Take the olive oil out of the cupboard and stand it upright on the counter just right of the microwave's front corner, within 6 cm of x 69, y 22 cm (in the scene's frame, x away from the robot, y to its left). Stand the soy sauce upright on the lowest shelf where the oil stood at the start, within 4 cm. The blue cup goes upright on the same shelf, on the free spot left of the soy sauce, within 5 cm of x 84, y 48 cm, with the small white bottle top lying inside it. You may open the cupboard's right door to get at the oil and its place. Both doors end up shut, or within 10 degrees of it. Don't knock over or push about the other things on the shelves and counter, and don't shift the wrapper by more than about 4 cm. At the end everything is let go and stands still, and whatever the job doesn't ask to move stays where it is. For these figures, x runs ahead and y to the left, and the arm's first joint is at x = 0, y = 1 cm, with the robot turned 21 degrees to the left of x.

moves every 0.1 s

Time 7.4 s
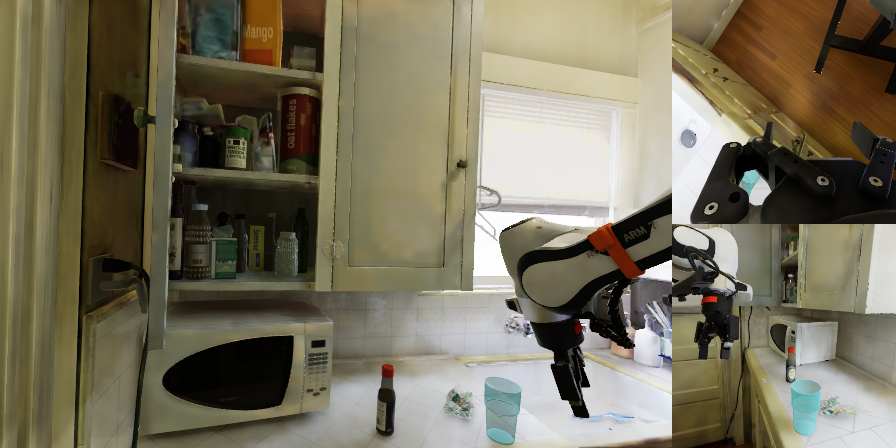C500 R619578397537593496439521424088e629477292

R489505504500500502460
R479510509500499503460
R457520518500499507460
R439528526500499510467
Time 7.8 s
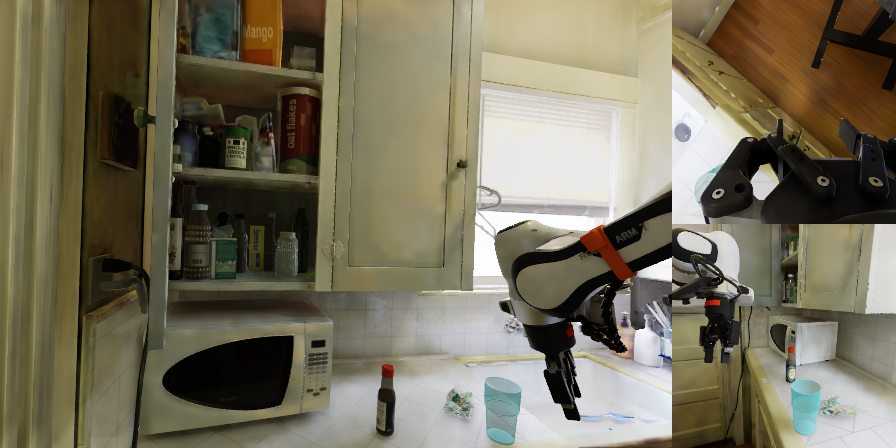C500 R613581399534594496439519423061e628477295

R425534533500499511477
R419538537500499511486
R416540539501500511495
R416541540501500511500
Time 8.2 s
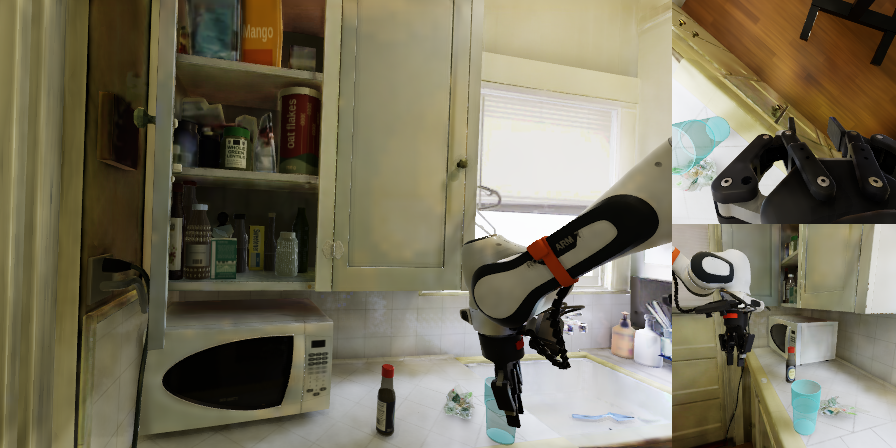C500 R590592407522598498440512421043e620477309

R416541540501500511500
R416541540501500512500
R415541540502501512500
R415541540502500512500
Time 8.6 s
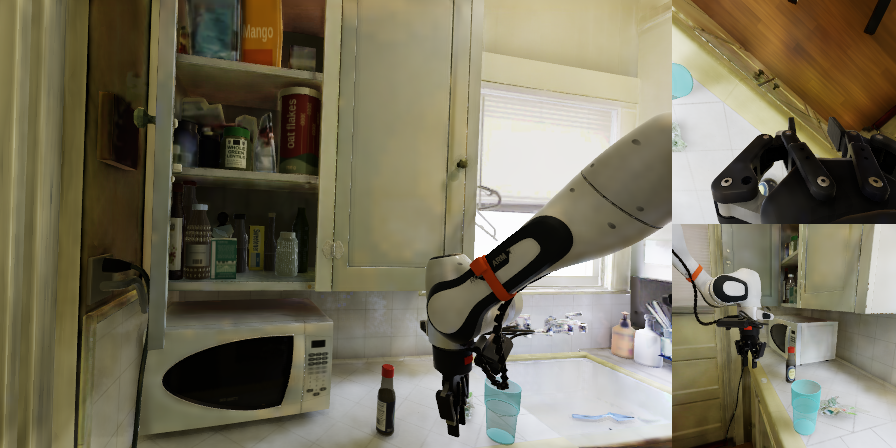C500 R565603416510600499440505420043e609481324

R420540538502500511500
R424538536502500510500
R439530530502500508500
R453523525502501507500
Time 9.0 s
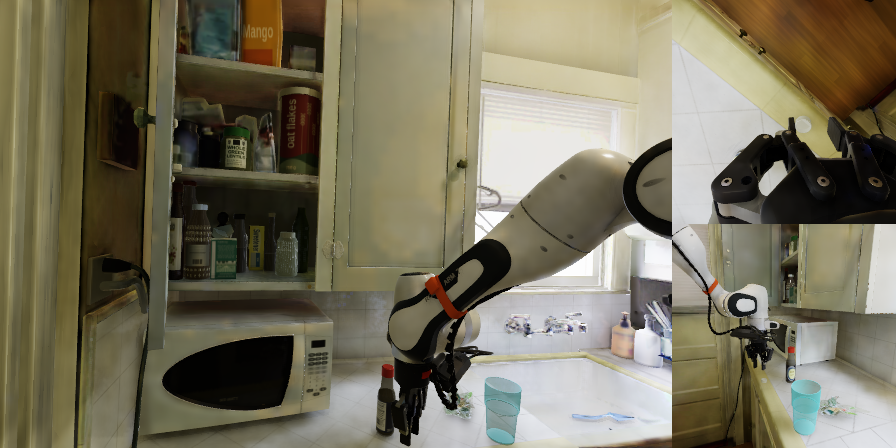C500 R545614424501600501441502420043e599487335

R471513518501501505500
R483505512501501503500
R491500507
R493499504
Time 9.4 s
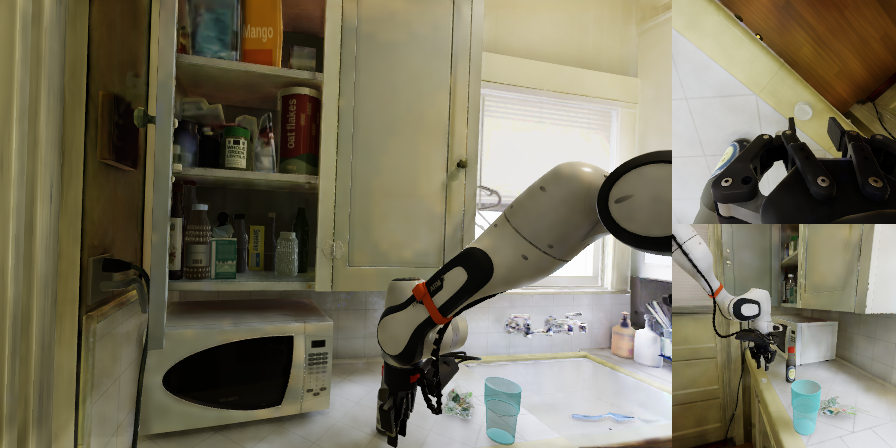C500 R540616427499600502440501420043e596490339

R495499502
R495500502
R495500501
R497500501
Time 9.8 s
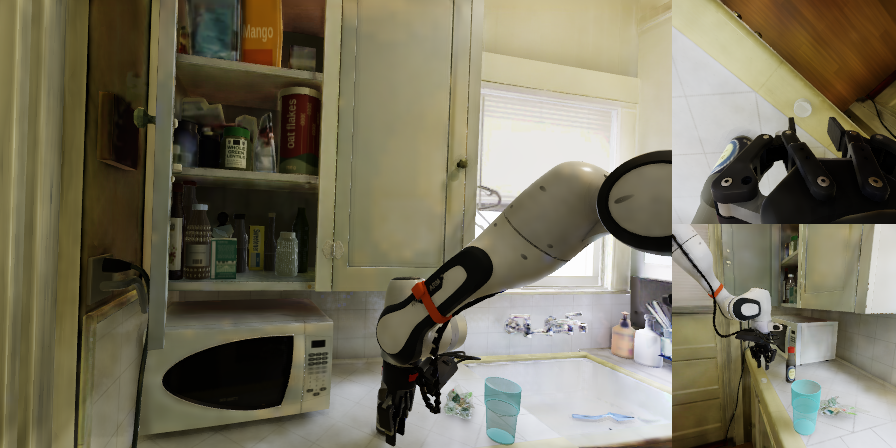C500 R539616427498600502440501420043e596490339

R498501501
hold
hold
hold
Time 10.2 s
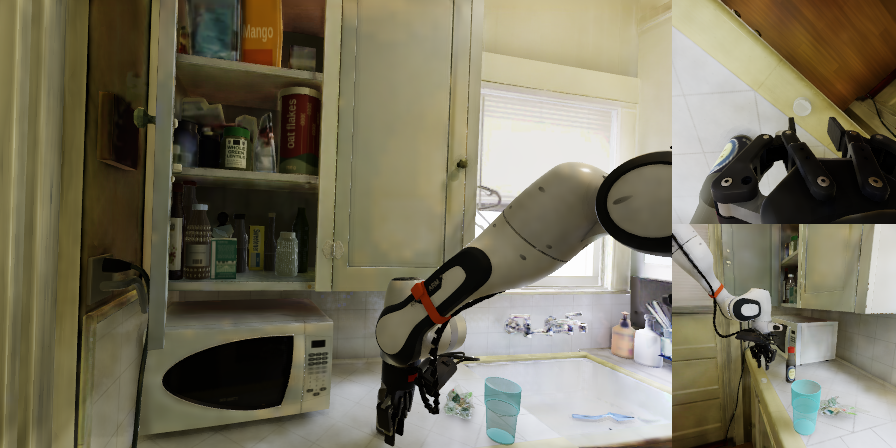C500 R539616427498600502440500420043e595491340

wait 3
R501509501
R501518502
R501530502
R501538502
R501538502
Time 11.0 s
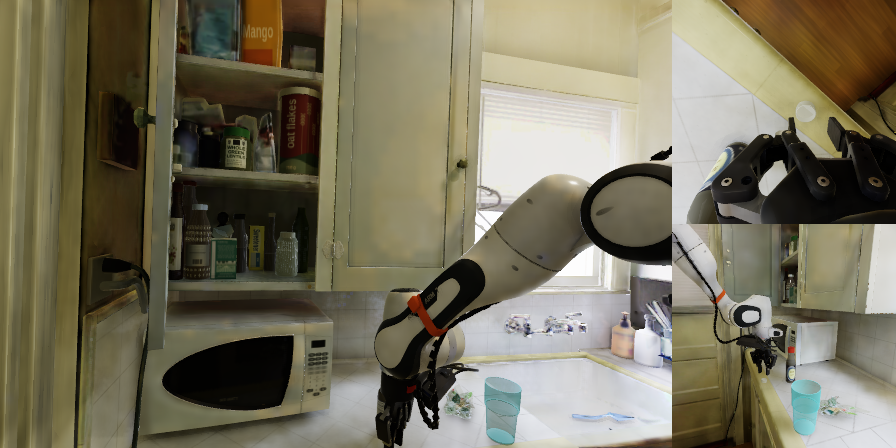C500 R539624428498600502439501420043e593493343

R501535501
R500526501
R500518501
R499509502
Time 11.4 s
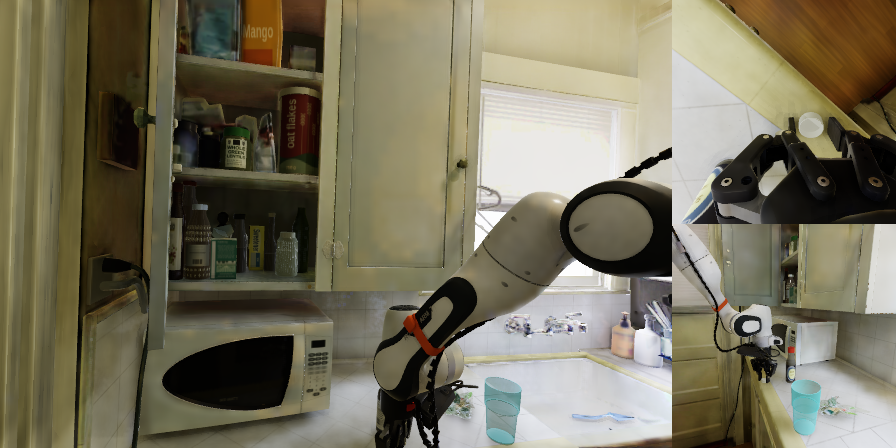C500 R539632428498600502439501421043e591497346

R500505501
R500504501
R500504500
R500504500500500501460
R500505500500500501460
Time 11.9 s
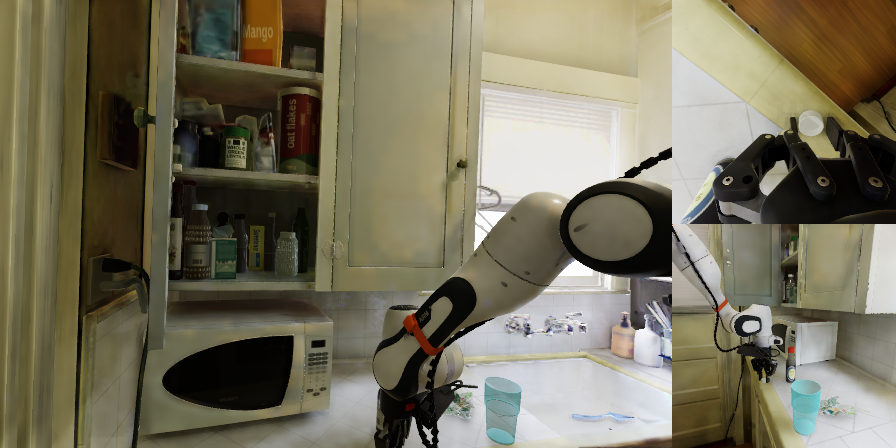C500 R538631428497600503439500421034e591497346

R501505500500499501462
R503503499500499500471
R504503499500499500474
R504503499500499500474
R504503499500499500474
R504503499
R504503499
R504503499
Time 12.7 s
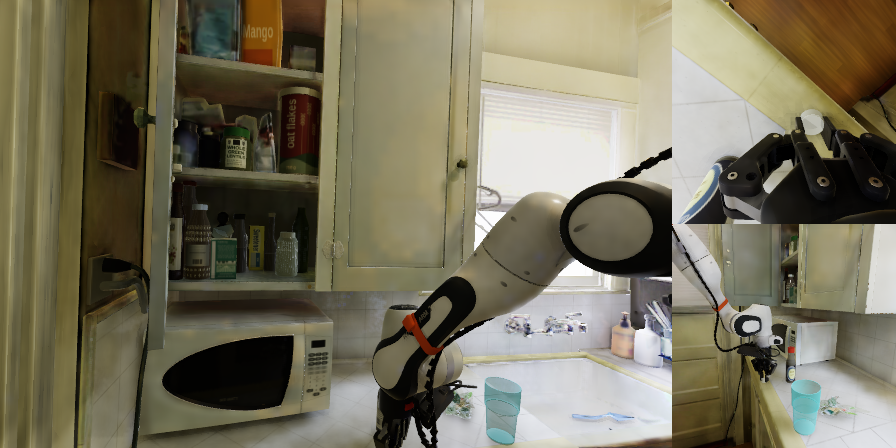C500 R538631428497600503439500421027e591497346

R504503499
R504503498
R504503498
R504503498
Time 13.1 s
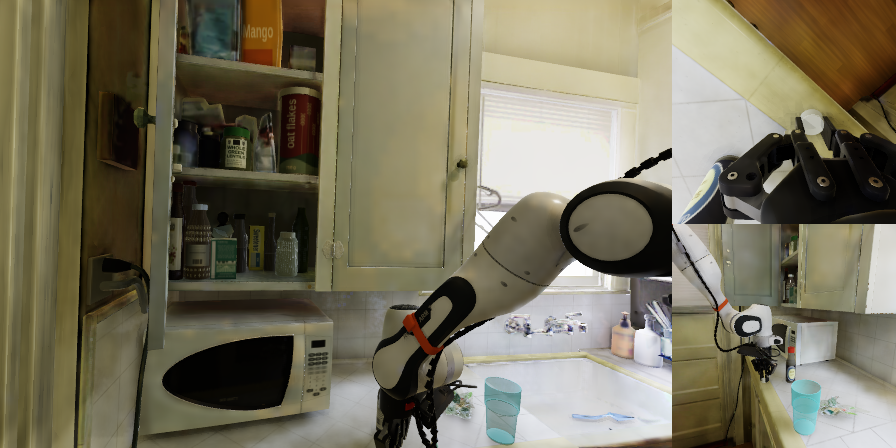C500 R538631428497600503440500420027e591496346

R504503498
R504503498
R504503498
R504503498
R504503498
R504494498
R504485497
R508474498
R511463499500500498490
R522452503500500497490
R531445503500499494490
R548439507501498492490
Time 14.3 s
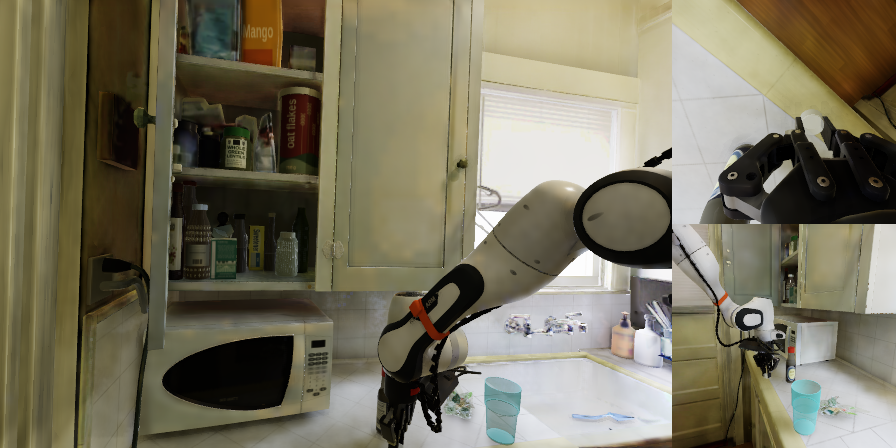C500 R542623432497600504440502420027e595493343

R560435510501497491490
R571436512500497492490
R578438514499497493490
R582443515498496494490
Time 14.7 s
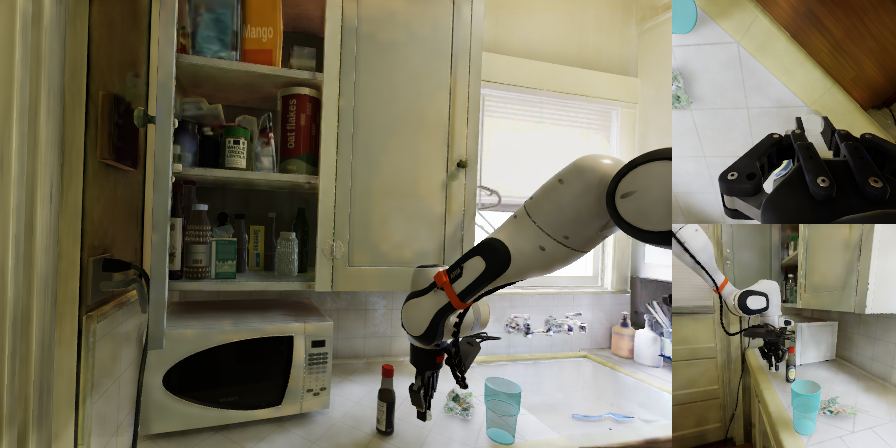C500 R561608440502600506442506419027e602488339

R582447516498496495490
R581453518497496497490
R580457520496496498490
R576464522495496499490
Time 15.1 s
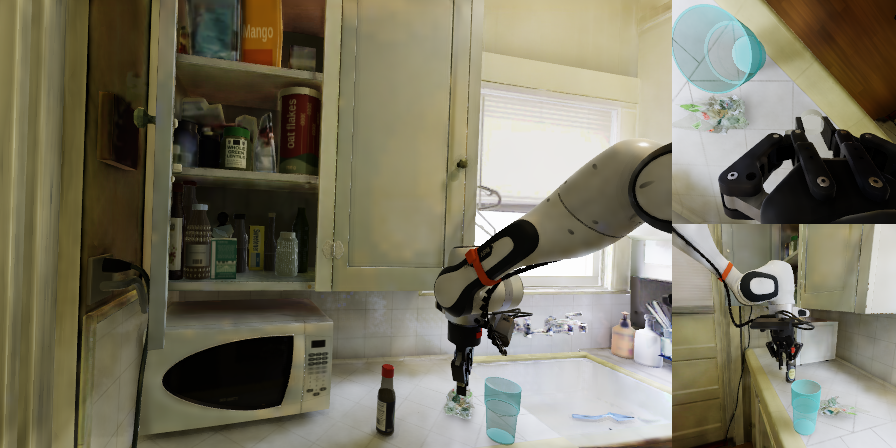C500 R586597448504600505446507416027e609485337

R572471523494496500490
R563480523494496500490
R556488523494497501490
R541493520494498501490
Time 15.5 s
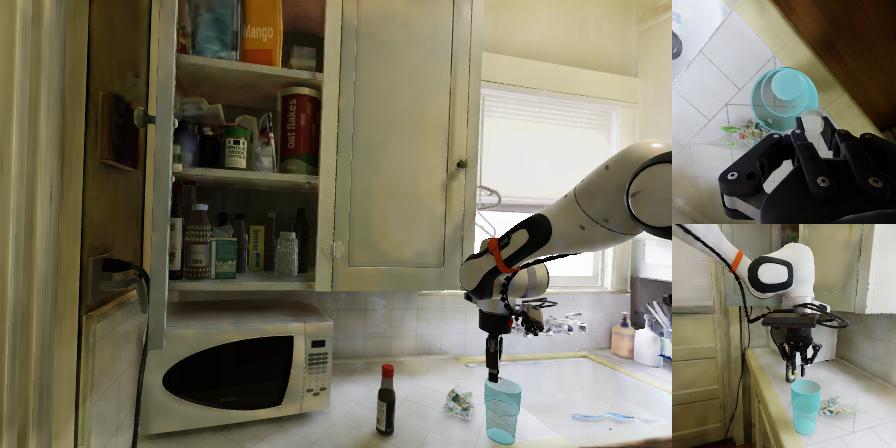C500 R607594455503600502449503414027e613487341

R529495516495498501490
R514493510496499500490
R504491505497499500490
R498489501
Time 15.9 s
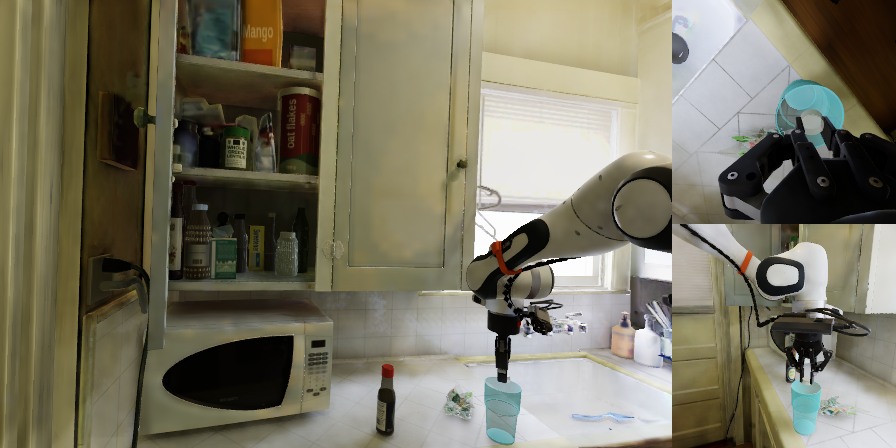C500 R613595459503600500450502413027e614489345

R497487498
R497487497
R497487497
R498488497
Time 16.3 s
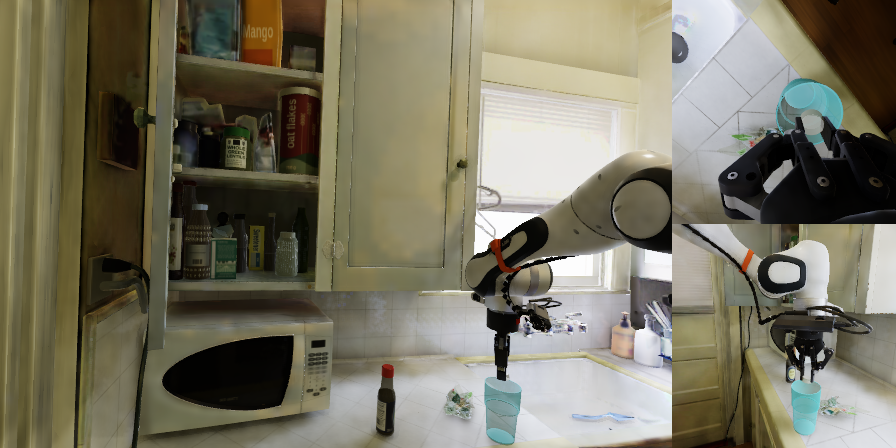C500 R613594459503600499450501413027e614489346

R499492497
R500496497
R500499497
R500500497
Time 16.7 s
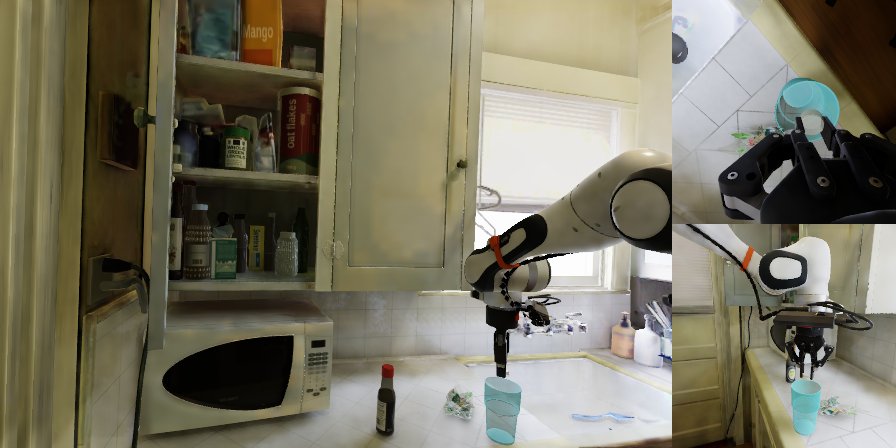C500 R612592459503600498450500413027e614489345

R500500498
R500500498
R500500498
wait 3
R500500498
R500500498
hold
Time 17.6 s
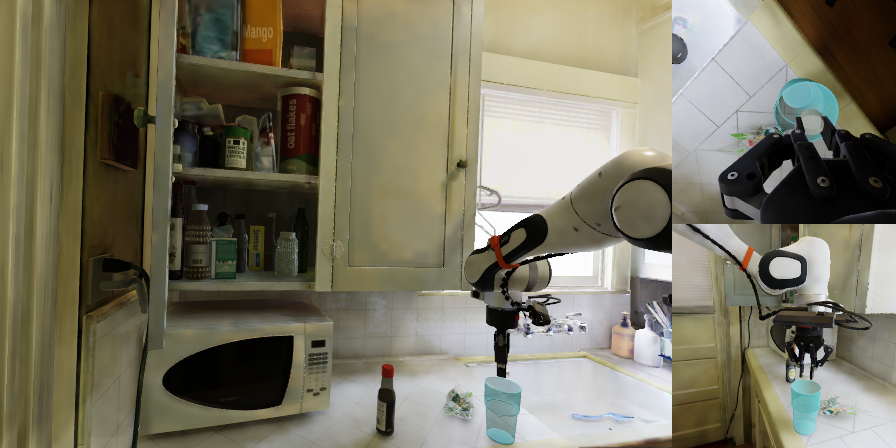C500 R613592459503600498450500413026e614489345

hold
hold
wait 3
R501506501
R502512502
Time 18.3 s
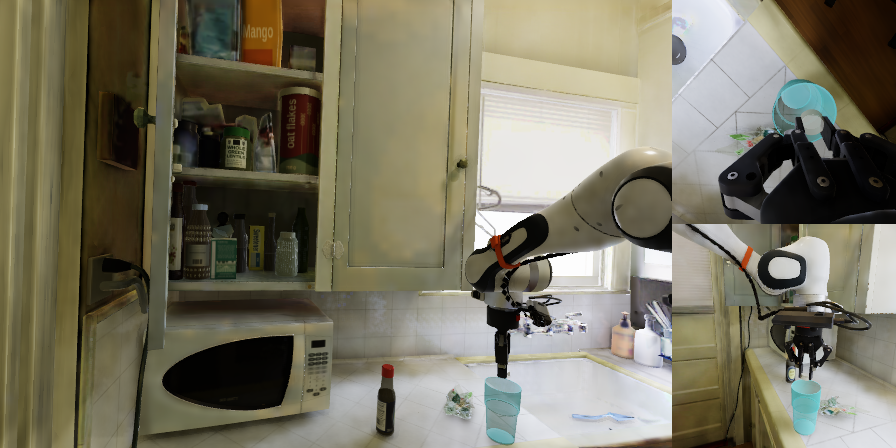C500 R613592458503600498450499413026e614489345

R502522502
R503530504
R503534506
R503535507
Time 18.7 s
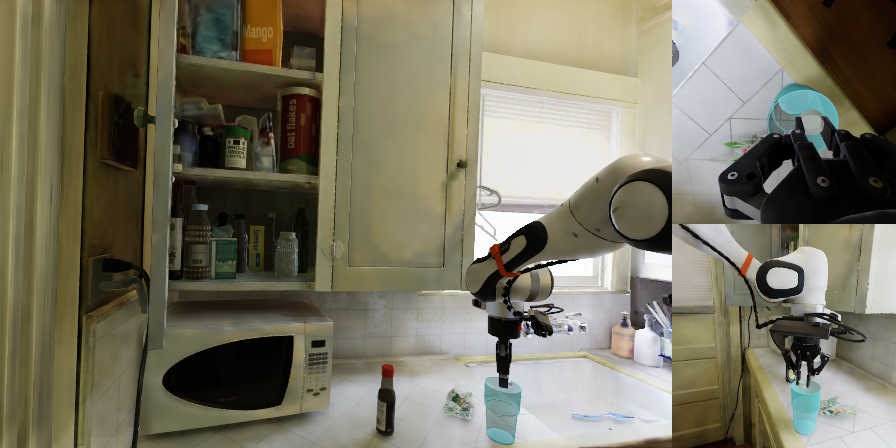C500 R613599456503600497450499414026e614490346

R502531508
R502527509
R501521509
R501516509
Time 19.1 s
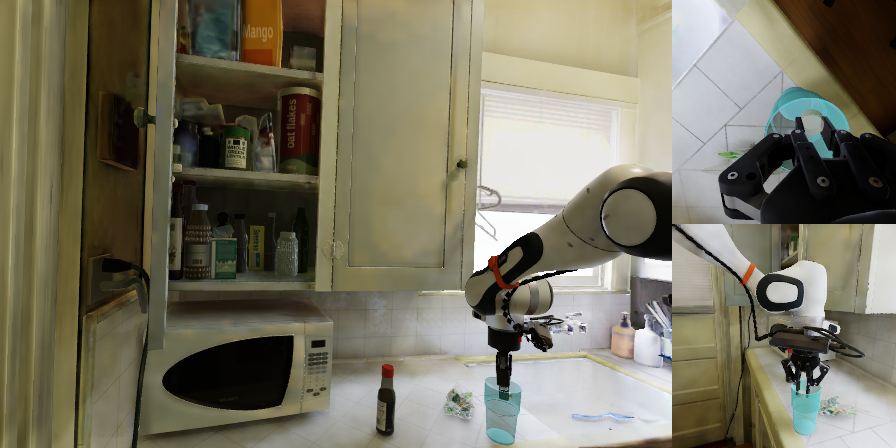C500 R614606456503600497449499414026e613491348

R501511509
R501508509
R500506509
R500506508
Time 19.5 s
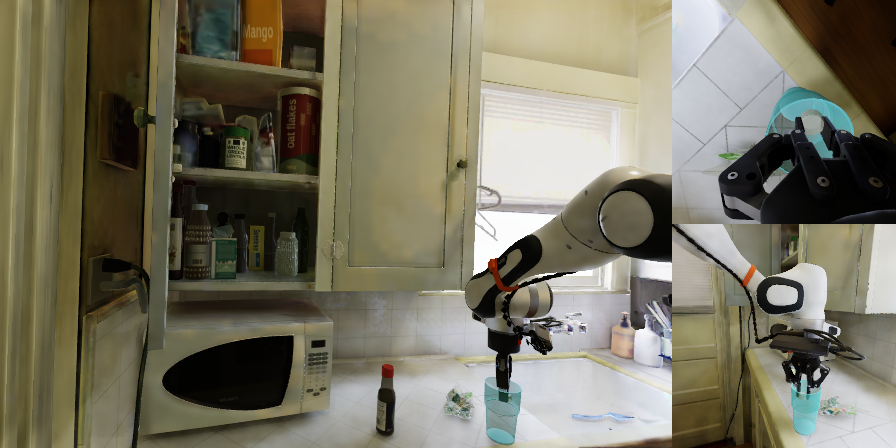C500 R614607457503600497449499414026e613492349

R501505507501499500514
R500504505500499500508
R500502504500499500508
R500500504
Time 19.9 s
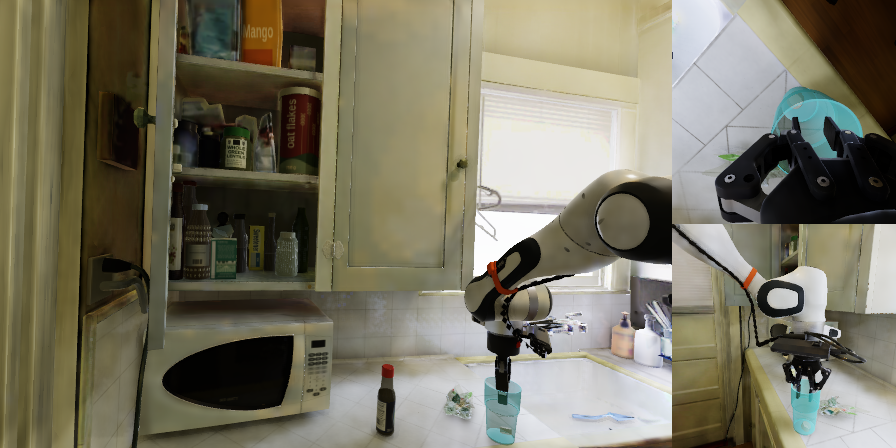C500 R614608458503600498449500414034e613492350

R500499503
R500499502
hold
hold
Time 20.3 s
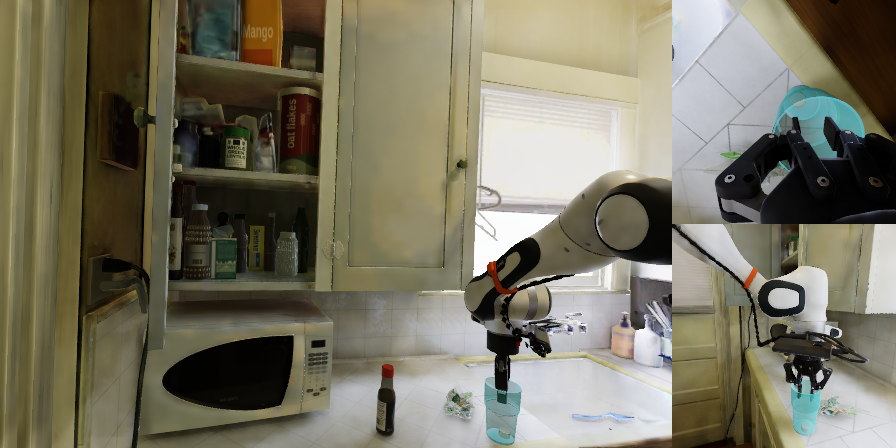C500 R614608458503600498450500414034e613493350

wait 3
R500491499
R500484499
R500476499
R500470496
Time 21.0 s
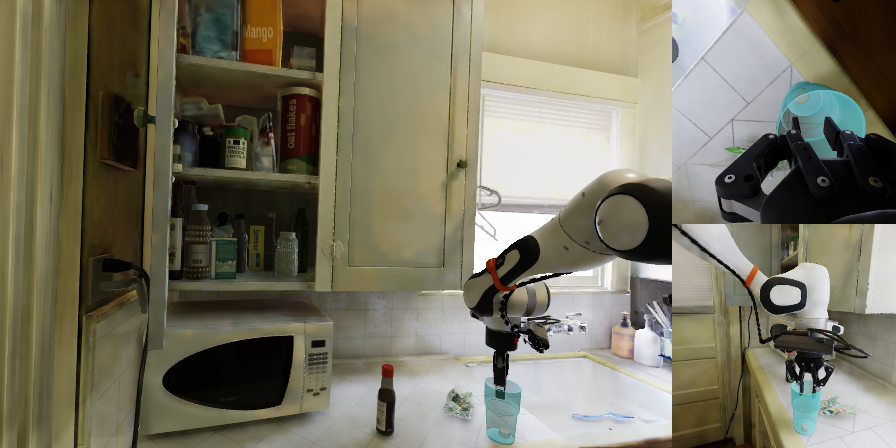C500 R613605460503600499450501413034e613493350

R500467494
R500466493
R499468491499499496540
R497470490499497492540
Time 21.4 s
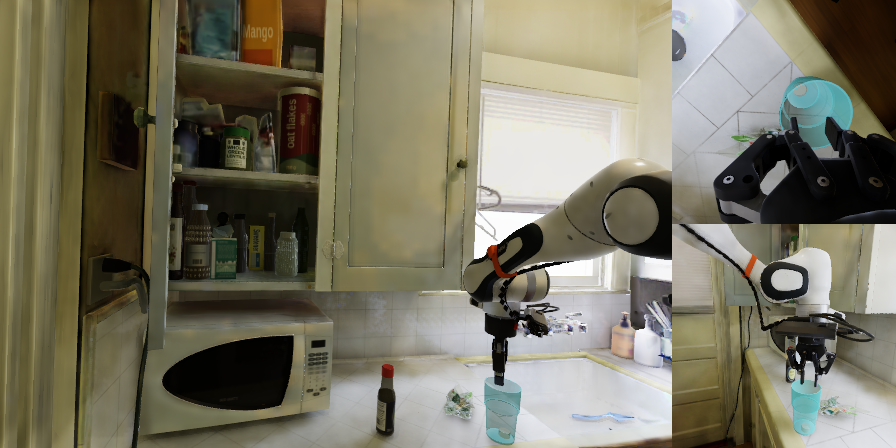C500 R613597461503600500451501413042e613491348

R492474488499494484540
R485477486499492478540
R481487485502489469533
R481496486505486463525
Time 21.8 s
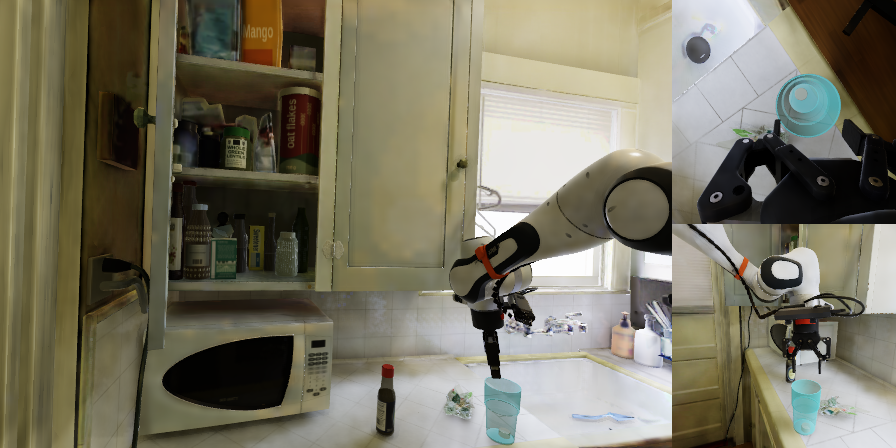C500 R608592460525597503464512408077e609490345

R484508486508484460516
R488517484509483459507
R494522486510482460500
R498524489511481462500
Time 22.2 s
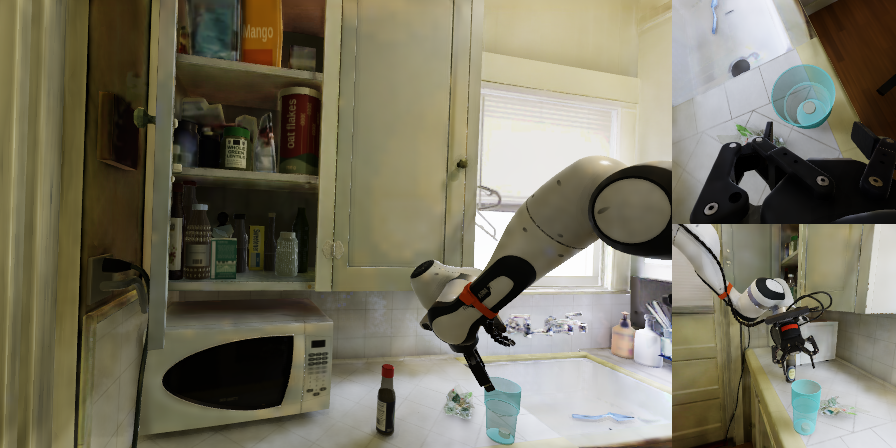C500 R603597457560578520493529405088e601491343

R501523492510479464500
R503520493509478466500
R505517493508477468500
R507514493507476470500
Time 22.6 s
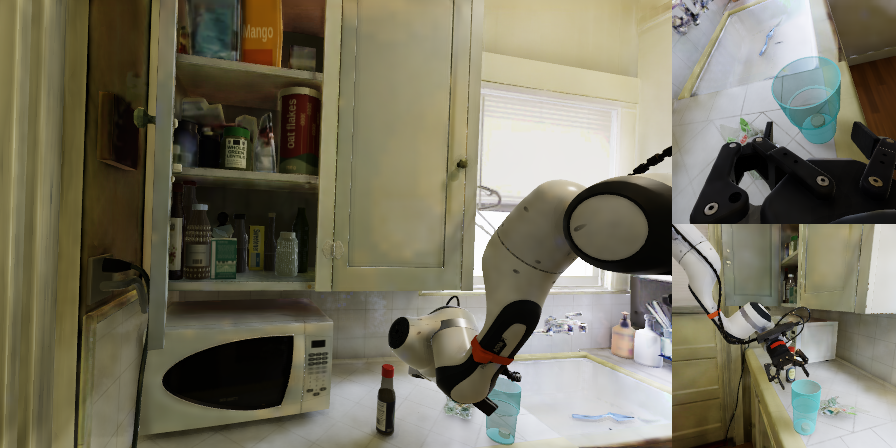C500 R602605456574552542528532410088e593495345

R508513492505474471500
R509513491504473471500
R510513488503471473500
R509514485501469474500
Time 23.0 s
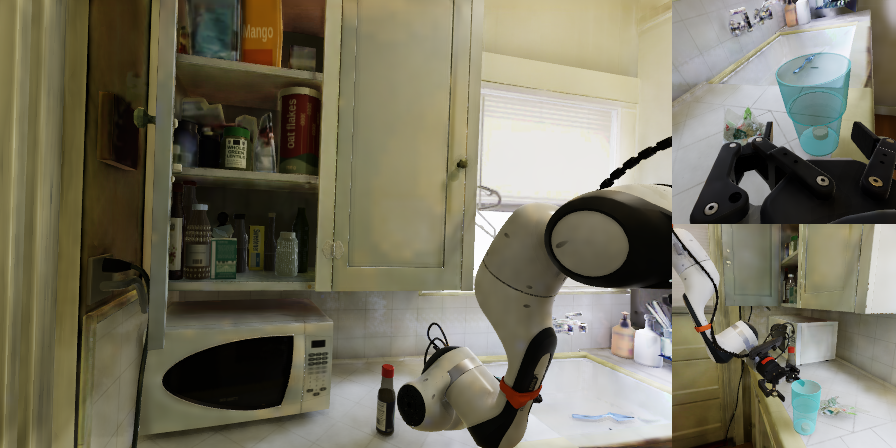C500 R604612455571530564561520423088e587498345

R509514479499468478500
R509514475497468481500
R508509475497474487500
R506504476497479492500
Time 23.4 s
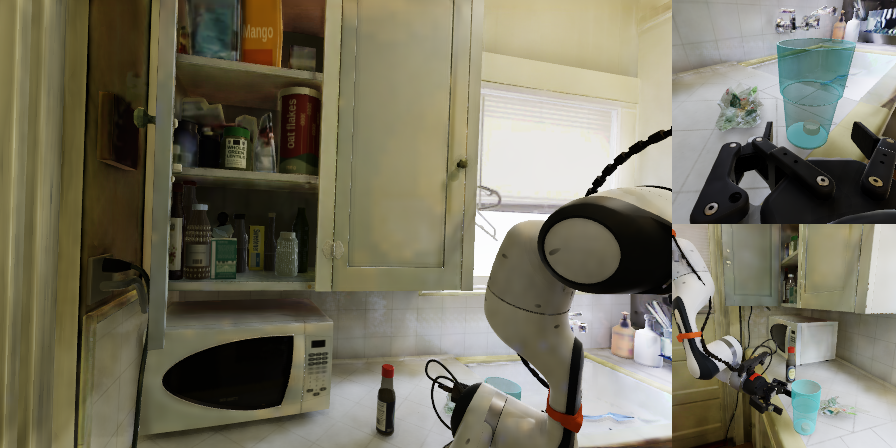C500 R607619450554521582583501445088e586499345

R502496482499487497500
R499491487501492500500
R497488491502496502500
R497487493503497502500
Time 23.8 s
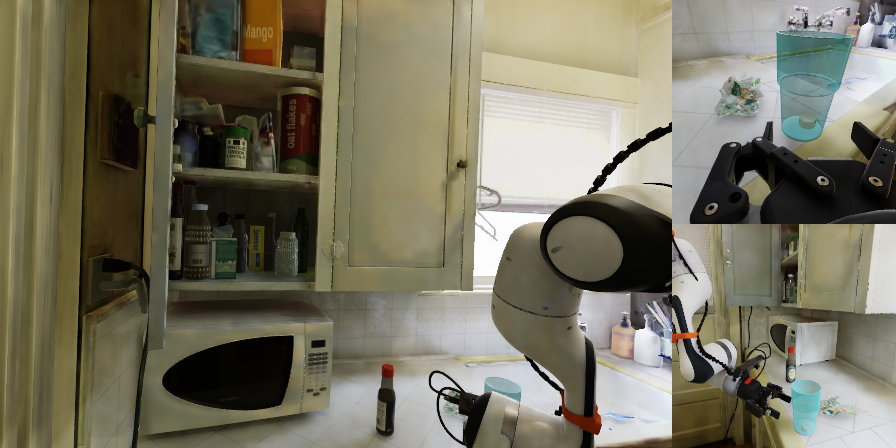C500 R607621448549521585587497451088e586498344

R498488494503498502500
R500489493503498502500
R500490494503498502500
R501492495
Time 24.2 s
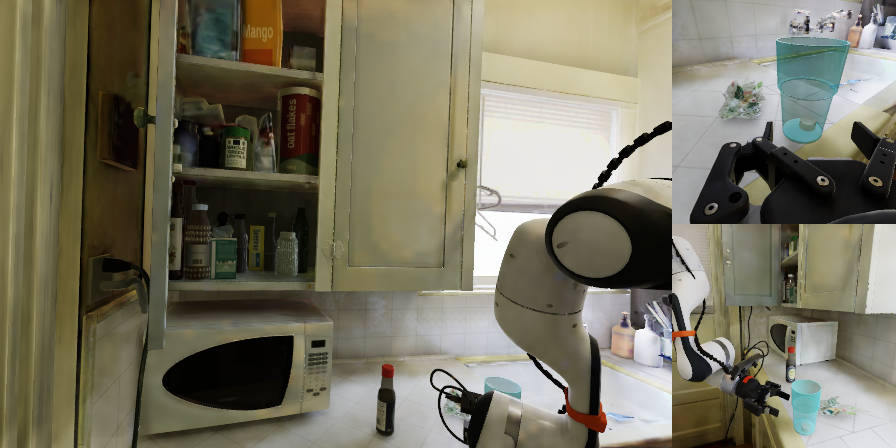C500 R607619447547520586588499452088e586497343

R501495497
R500498499
hold
R500501502
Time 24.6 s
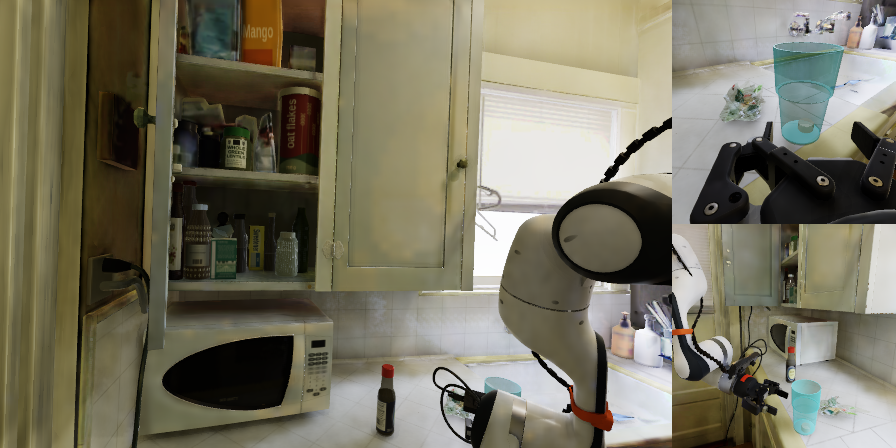C500 R607617446546520586588500453088e587496342

R500502502
R500502502
R500502502
R500502502
R500502502
R500502502
R500502502
R503503508
R507505515
R513507525499500500500
R518510533
R520513536
